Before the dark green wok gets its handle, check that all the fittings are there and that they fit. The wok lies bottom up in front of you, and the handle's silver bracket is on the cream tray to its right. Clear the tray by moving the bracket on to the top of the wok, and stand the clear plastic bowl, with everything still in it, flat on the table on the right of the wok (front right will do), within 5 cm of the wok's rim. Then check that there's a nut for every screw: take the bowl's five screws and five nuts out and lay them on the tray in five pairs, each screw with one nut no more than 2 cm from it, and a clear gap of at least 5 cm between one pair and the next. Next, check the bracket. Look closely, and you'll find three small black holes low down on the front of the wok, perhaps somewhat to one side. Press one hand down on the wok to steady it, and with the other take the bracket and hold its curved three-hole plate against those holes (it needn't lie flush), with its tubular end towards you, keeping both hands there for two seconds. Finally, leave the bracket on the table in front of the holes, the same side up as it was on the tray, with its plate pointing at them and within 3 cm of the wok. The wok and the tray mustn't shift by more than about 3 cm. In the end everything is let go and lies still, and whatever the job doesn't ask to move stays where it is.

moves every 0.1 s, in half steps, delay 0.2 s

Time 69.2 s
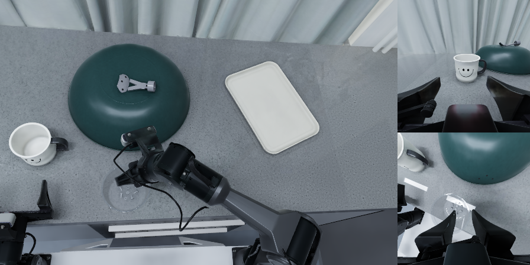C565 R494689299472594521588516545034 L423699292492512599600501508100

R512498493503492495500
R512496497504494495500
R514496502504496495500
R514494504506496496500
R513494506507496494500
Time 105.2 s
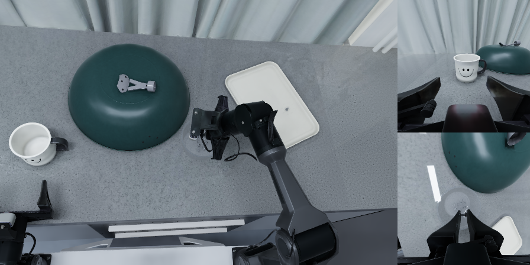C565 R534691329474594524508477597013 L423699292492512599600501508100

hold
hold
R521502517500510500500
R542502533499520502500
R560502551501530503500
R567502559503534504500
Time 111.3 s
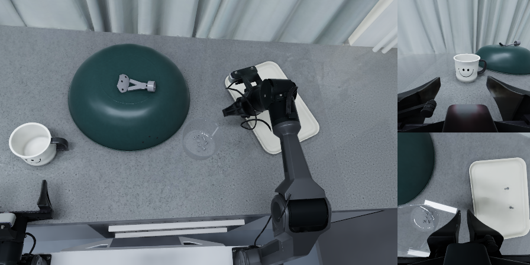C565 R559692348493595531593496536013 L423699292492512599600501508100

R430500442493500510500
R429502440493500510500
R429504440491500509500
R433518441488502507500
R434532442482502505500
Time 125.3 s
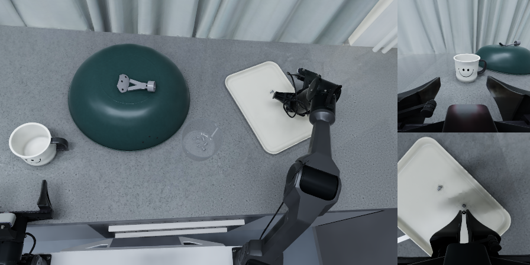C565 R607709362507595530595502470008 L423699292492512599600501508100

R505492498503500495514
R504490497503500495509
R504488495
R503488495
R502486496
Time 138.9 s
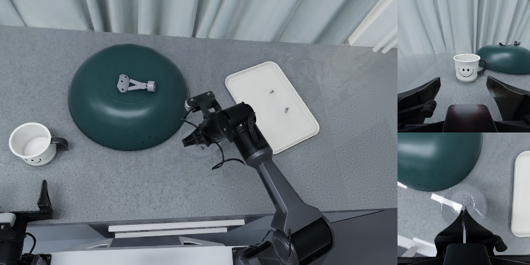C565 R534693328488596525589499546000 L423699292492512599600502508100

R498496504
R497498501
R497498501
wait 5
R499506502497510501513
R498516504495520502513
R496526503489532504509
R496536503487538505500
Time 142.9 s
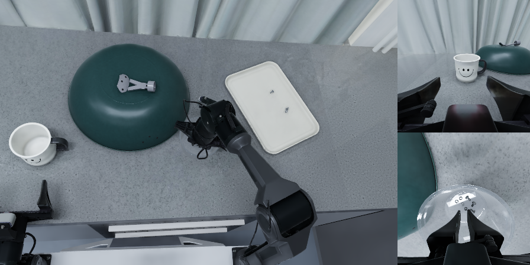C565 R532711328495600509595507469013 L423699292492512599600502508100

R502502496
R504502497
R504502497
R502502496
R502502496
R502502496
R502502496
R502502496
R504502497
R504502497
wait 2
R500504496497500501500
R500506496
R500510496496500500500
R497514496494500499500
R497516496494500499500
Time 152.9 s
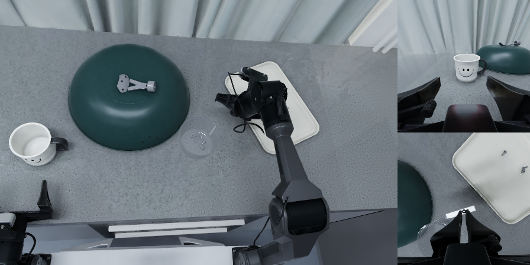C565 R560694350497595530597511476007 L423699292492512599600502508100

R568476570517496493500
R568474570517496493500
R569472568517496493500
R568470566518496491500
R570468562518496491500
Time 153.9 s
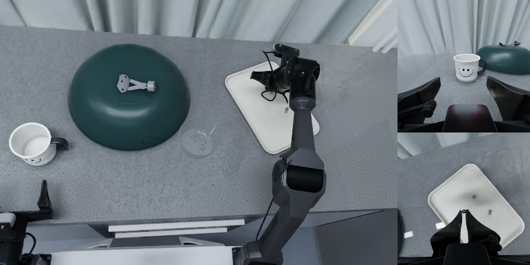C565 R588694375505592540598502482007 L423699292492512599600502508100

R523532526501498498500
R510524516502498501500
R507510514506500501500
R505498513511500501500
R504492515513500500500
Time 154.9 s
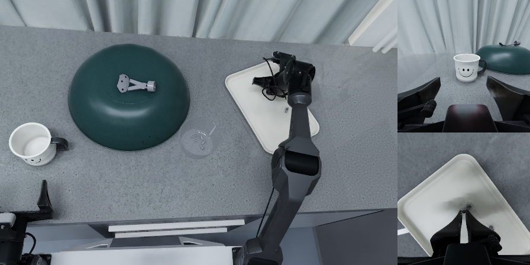C565 R593711379505595532599500484013 L423699292492512599600502508100

R506460512516500499500
R506458512516500499500
R504456511515500501500
R504454511515500501500
R505426509518500500500
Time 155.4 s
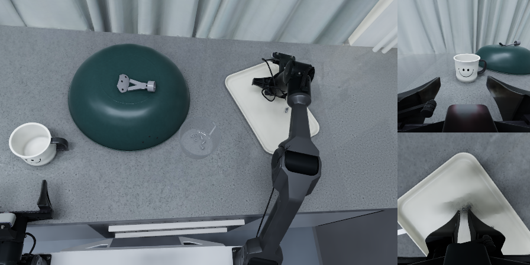C565 R593712379505594532599500484016 L423699292492512599600502508100

R504396506521500499500
R483376490523496498500
R463368471523492498500
R441394461518486500500
R427430454511482501500
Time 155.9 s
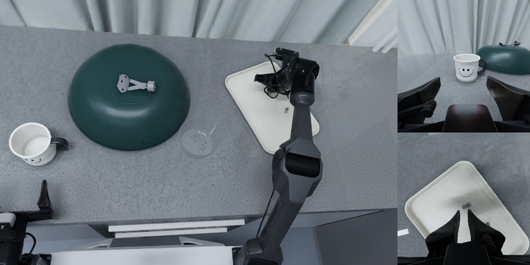C565 R592701377506593537599500485016 L423699292492512599600502508100

R426456456505482503500
R427468454504482502500
R426468456505482503500
R428468455505484503500
R428468457507484503500
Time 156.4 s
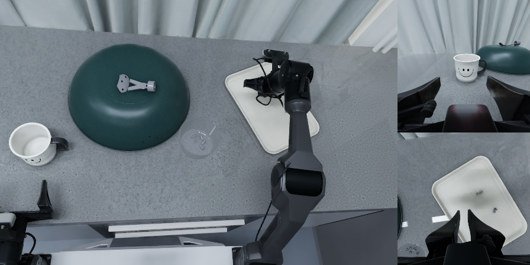C565 R578696366501594534600500497016 L423699292492512599600502508100

R426468456507482503500
R427470459507484503500
R427472459506484505500
R425476458506484505500
R428478457506486505500
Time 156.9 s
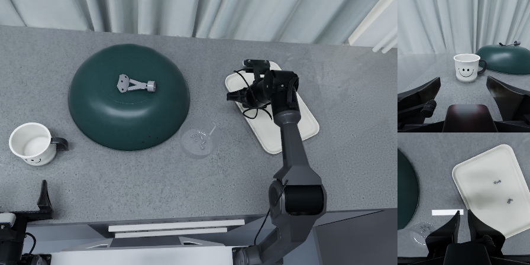C565 R564694355497595531600500509016 L423699292492512599600502508100

R426480456506486505500
R426478456506484505500
R428480457506484505500
R429482458506484505500
R428486455504486506500
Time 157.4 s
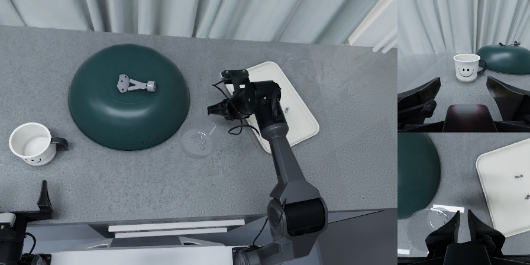C565 R549693344492595529598502521016 L423699292492512599600502508100

R431488454502486505500
R435504456499486502500
R438522457494486499500
R450528465492490498500
R471542482488494497500
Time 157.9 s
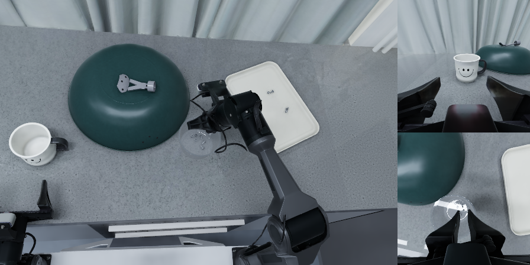C565 R534695333488596524594503533016 L423699292492512599600502508100

R487552494487498494500
R496556500486500493500
R497550501487500494500
R498530504493500497500
R499524502495500497500
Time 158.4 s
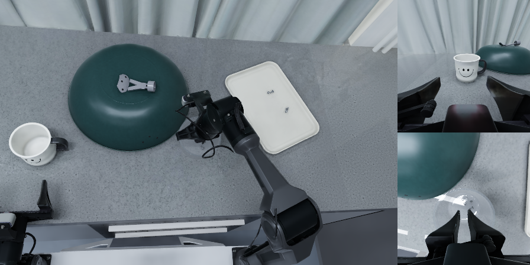C565 R532704331492599514594503534016 L423699292492512599600502508100

R499522502
R499522502496500498500
R499520502
R498518504498500499500
R498518504498500499500
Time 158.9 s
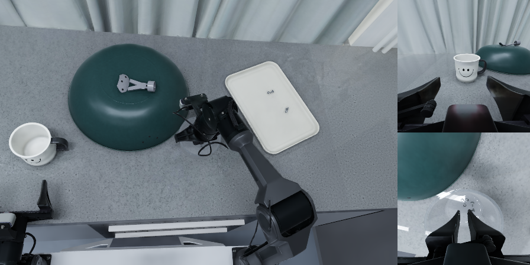C565 R532709331494599510594502534016 L423699292492512599600502508100

R499518502498500499500
R499514502
R499506502
hold
hold
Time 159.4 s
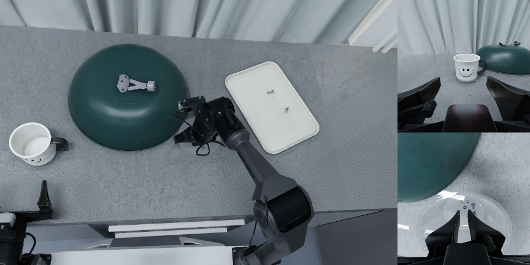C565 R532712331495600508594502534016 L423699292492512599600502508100

hold
R500502504501500498500
R503506508502500496500
R504510506500500496500
R500510504
R498510504498500499500
R498510504496500498500
R499512502
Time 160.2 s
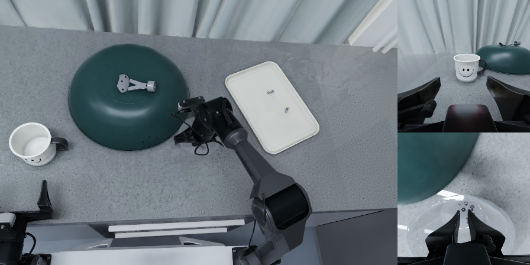C565 R532714331497600508594500534016 L423699292492512599600502508100

R499510502496500498500
R500500500500500500500
hold
hold
hold
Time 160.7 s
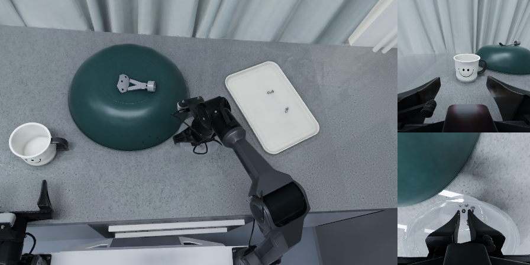C565 R532715332498600507594500534016 L423699292492512599600502508100

R500502500500500500495
R500502500500500500495
R501502498500500500495
R501502498500500500495
R501502498498500499495
R501502498498500499495
R501502498498500499495
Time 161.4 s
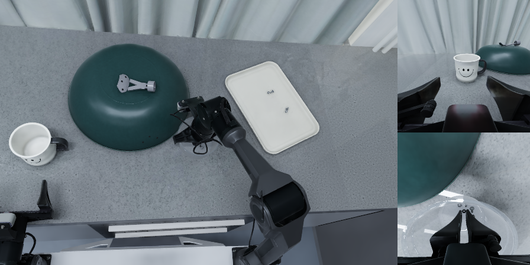C565 R532715332498600507594500534008 L423699292492512599600502508100

R501502498498500499495
R501482498504500502506
R501462498509500504500
R501440494516500508500
R503424488520500509500
R504412482523500511500
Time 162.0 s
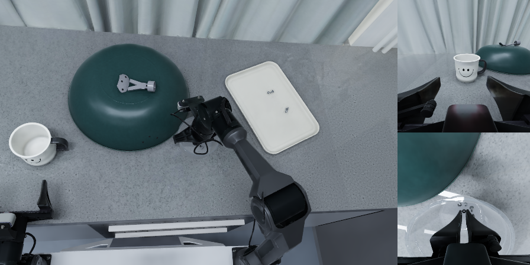C565 R532711332496599510594500534008 L423699292492512599600502508100

R506406478523500511500
R505418480519500511500
R503434484516500508500
R502462492511500505500
R499478497507500503500
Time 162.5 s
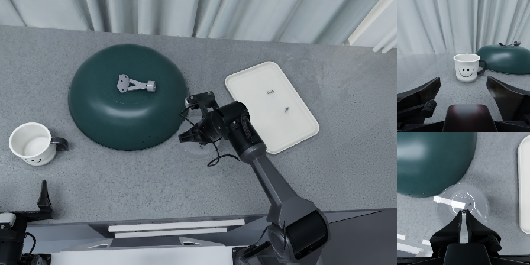C565 R533694328489596525594502534008 L423699292492512599600502508100

R499490502
R498494504
R498494504
R498494504
R498494504
R498494504
R498494504
R498494504
R498494504
R498496504
R498496504
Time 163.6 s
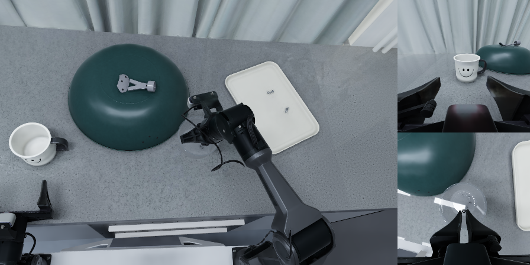C565 R533693327488596526594502534008 L423699292492512599600502508100

R498496504
R498498504
R498498504
R498496504
R498496504
R498498504
R498496504
R498498504
R498498504
R498498504
R498498504
R498496504
R527500508502508501500
R558502514503516499500
R558502514503514499500
R566504516504516500500
R575504516505518498500
R586506519505520498500
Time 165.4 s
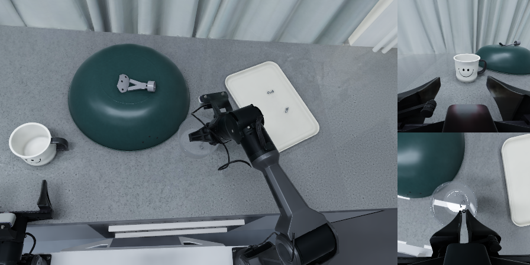C565 R541693329491596528596502527008 L423699292492512599600502508100

R564504515503514499500
R566504516504514500500
R572504516504516500500
R584504518504520500500
R559504515504516500500
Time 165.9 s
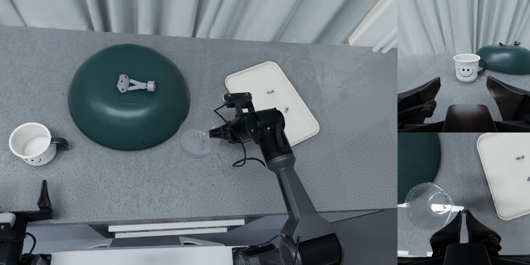C565 R559694331496595531599499513008 L423699292492512599600502508100

R559504515504516500500
R567504517504518500500
R584504518504520500500
R562504514504514502500
R561506516504514502500
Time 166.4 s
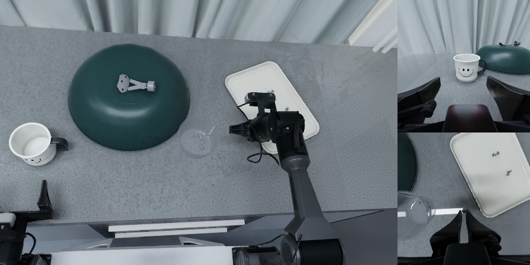C565 R572695333502594534600498501008 L423699292492512599600502508100

R567508517505516503500
R581510521506520501500
R562510518504516502500
R560522518502516501500
R564532519499516502500
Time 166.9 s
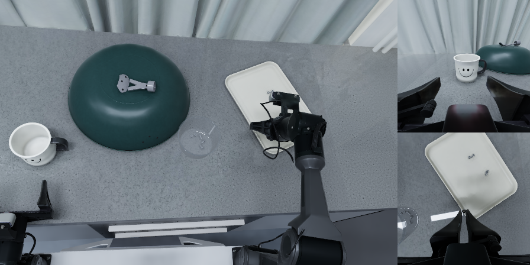C565 R586695335506593536599498489008 L423699292492512599600502508100

R558530519501514503500
R538550514496508503500
R521568512494504504500
R511570510493502506500
R506564510494502504500
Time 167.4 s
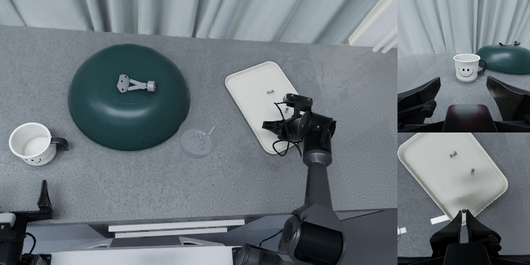C565 R595703337509594533598497481008 L423699292492512599600502508100

R505546509
R505536509
R504522506
R502512505
R502506505501502503514
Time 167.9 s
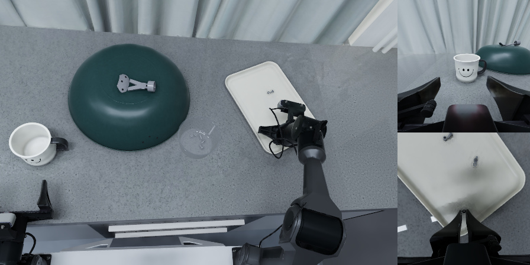C565 R596712337508595530598498481008 L423699292492512599600502508100

R502506505501502503505
R501506503
R500504504
R501504503
R503504504
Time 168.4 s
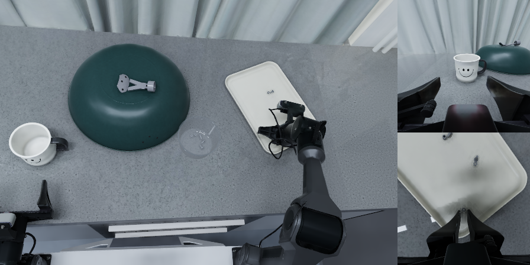C565 R596712337508595530598497481013 L423699292492512599600502508100

R502504505
R501472503504502502500
R501440503506502501500
R474418499506490501500
R448408493505478498500
R426436489501466498500
R412462489499460497500
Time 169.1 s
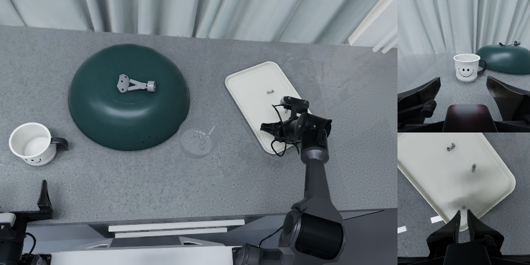C565 R593702337508594533599497485013 L423699292492512599600502508100

R435482493498470499500
R434488495496470498500
R426490492496466498500
R438490495498472499500
R436488494499468497500
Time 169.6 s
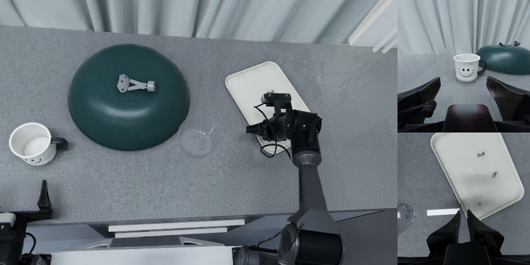C565 R578697335502594533599495509013 L423699292492512599600502508100

R428488492497466496500
R441488494497472496500
R436488494497470496500
R430488493497464496500
R443490495497470496500
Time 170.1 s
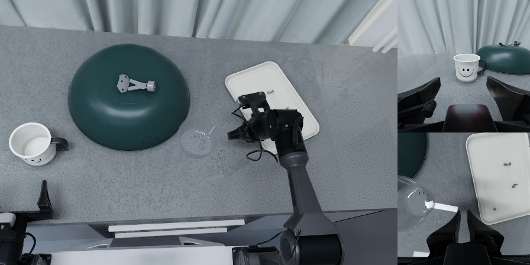C565 R565696334497595531595493530013 L423699292492512599600502508100

R437492492497468496500
R428492492495466496500
R443496495495472496500
R439496493495470496500
R431496492496466494500
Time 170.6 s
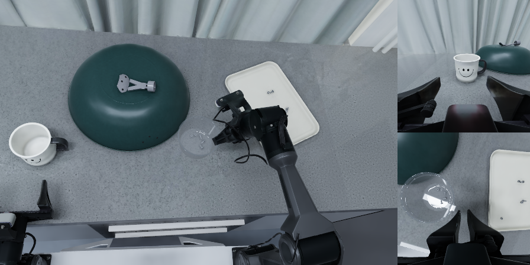C565 R550693332492595530585491552013 L423699292492512599600502508100

R444498493497472496500
R440514491494470495500
R434528491490466493500
R448526493492472494500
R469542494486482491500
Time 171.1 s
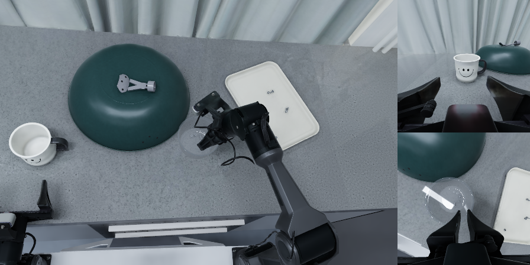C565 R537694330489596525570490570013 L423699292492512599600502508100

R489552495484492492500
R495558496482496491500
R498554495482496491500
R500538496487496494500
R501532494489498495500
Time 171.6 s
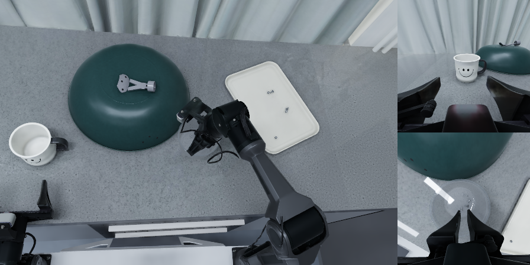C565 R534702329492598517566493574013 L423699292492512599600502508100

R501530494489498495500
R501530494489498495500
R503530495491498496500
R503528493491498496500
R503526493490498498500
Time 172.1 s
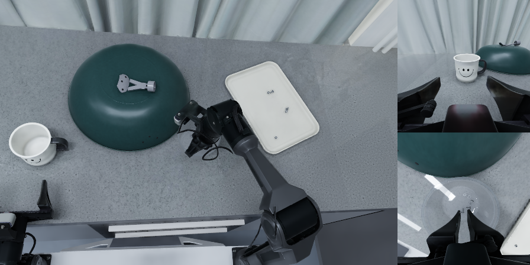C565 R534707329495599512566494575013 L423699292492512599600502508100

R503524493490498498500
R503522493491498496500
R502516492492500498500
R501512494494500499500
R501508494
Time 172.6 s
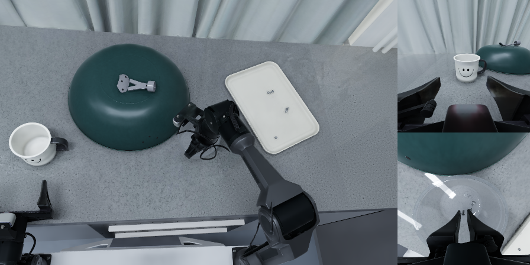C565 R534711329496600509565496576013 L423699292492512599600502508100

R502508492
R502508492
R502508492
R502506492
R502506492
R502506492
R502506492
R502506492
R502506492
R502506492
R501504494
R501502494
R501502494
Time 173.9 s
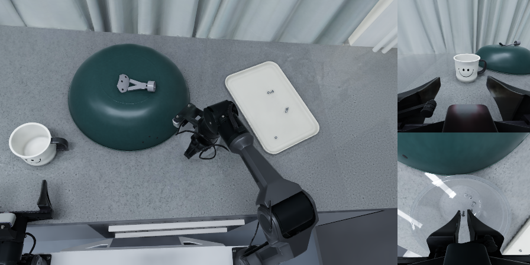C565 R535711328497600508565496576013 L423699292492512599600502508100

R501502494
R501502494
R501502494
R501500494
R501500494
R502500496
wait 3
R500504496
R500506496498500499500
R500510496496500498500
R499512497
R499514497495500497500
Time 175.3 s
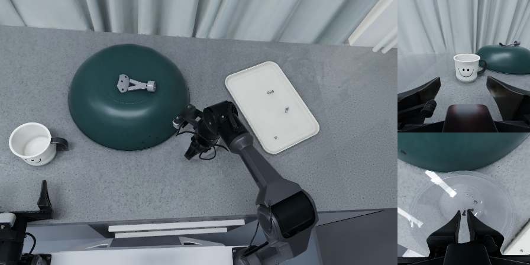C565 R535712328497600507565497576013 L423699292492512599600502508100

R499516497495500497500
R498516499
R500500500
R500500500
hold
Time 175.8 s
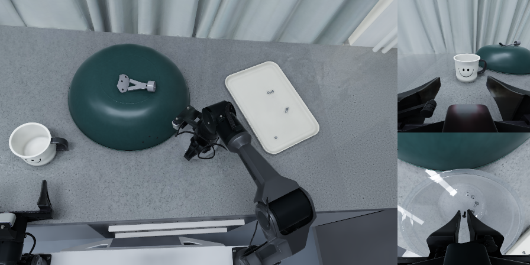C565 R535714327498600505565497576013 L423699292492512599600502508100

hold
R499502502500500500495
R499502502500500500495
R500502500500500500495
R500498500502500501495
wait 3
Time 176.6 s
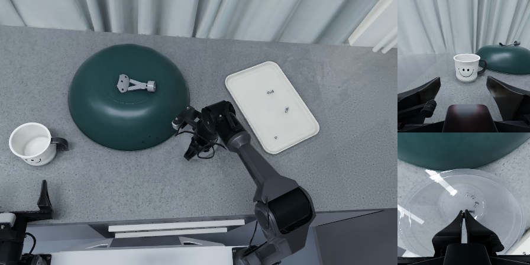C565 R535714327498600504565498576004 L423699292492512599600502508100

R500498500500500500506
R501480498505500503500
R501462498511500505500
R500440500518500509500
R499428502522500510500
R499418502525500512500
R498410504527500513500
R497420505525500512500
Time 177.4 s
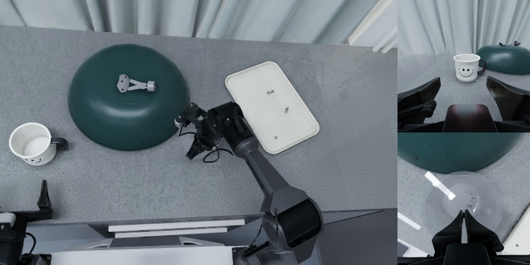C565 R535704327493599515565493576004 L423699292492512599600502508100

R497430507522500510500
R498456510514500507500
R497474512509500504500
R495484511507500503500
R497486512507502503500
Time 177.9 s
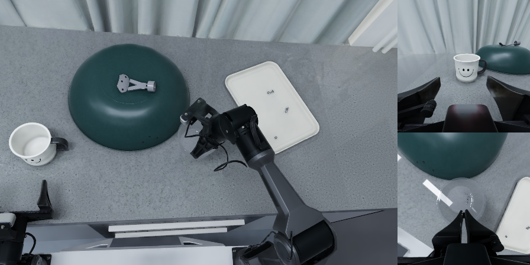C565 R535694327489596524565489575004 L423699292492512599600502508100

R497486512507502503500
R497488512507502503500
R494488513505502504500
R494488513505502504500
R496488514505502503500
R496490514505502503500
R496490514505502503500
R496490514505502503500
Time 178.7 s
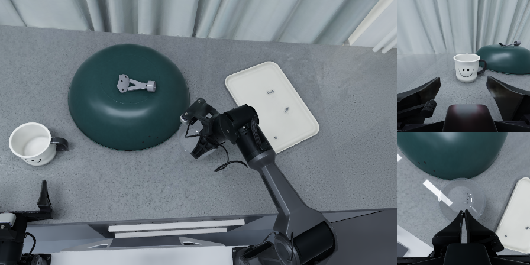C565 R535693327488596525565489575004 L423699292492512599600502508100

R496490514505502503500
R496490514507502503500
R496492514505502503500
R496492514505502503500
R494490513507502503500
R496492514505502503500
R496492514505502503500
R494490513507502503500
R496490514507502503500
R496492514505502503500
R496492514505502503500
R496492514505502503500
R496492514505502503500
R516492518506510505500
R535494523508520506500
R560496528507532508500
R575500529507538508500
R556500522506530505500
R556500522508530506500
R564500524507534508500
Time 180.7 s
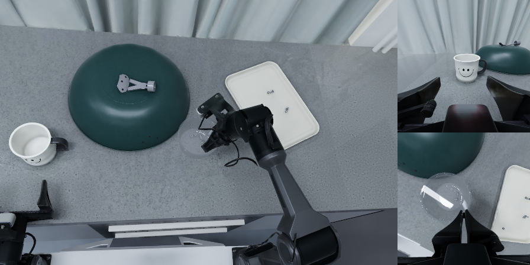C565 R546693330491595529578489562004 L423699292492512599600502508100

R552500520508528506500
R558500523508530506500
R566498525508534506500
R553498523508526506500
R558498523508530506500
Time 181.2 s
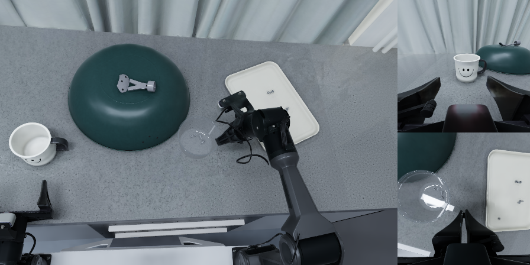C565 R560694334496594533590490541004 L423699292492512599600502508100

R566498525508534506500
R554498521508528506500
R560500524508530506500
R567500527508532506500
R555502524506526505500
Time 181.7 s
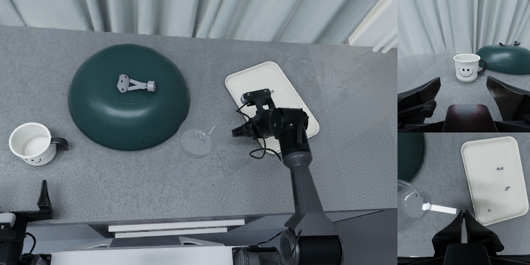C565 R571694336499593536597492524004 L423699292492512599600502508100

R560500528508530506500
R569498533511534505500
R555494528509528504500
R561496529509530504500
R571498532509534504500
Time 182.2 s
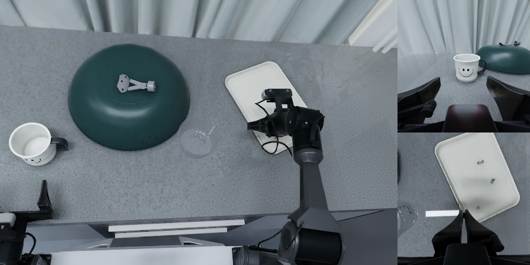C565 R584695339504593537600495502004 L423699292492512599600502508100

R560498528509528504500
R555512528507526503500
R555526528505526503500
R545548526503520504500
R529562523499512502500
